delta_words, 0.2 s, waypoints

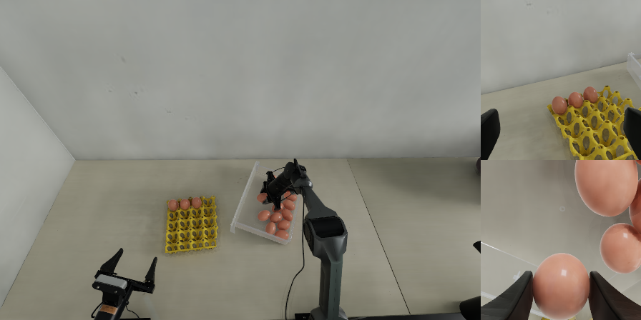R 129 879 511, -38 92 6, 14 12 -98, 42. L -287 753 223, 18 12 98, 97 13 -19, 99. Camera 968, 2 78 63, 100 -3 0

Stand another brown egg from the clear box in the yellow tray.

R left 28 up 36 near 11 tipaway 5 ccw 7 tipright 4 close 5 L right 0 tipaway 0 open 1
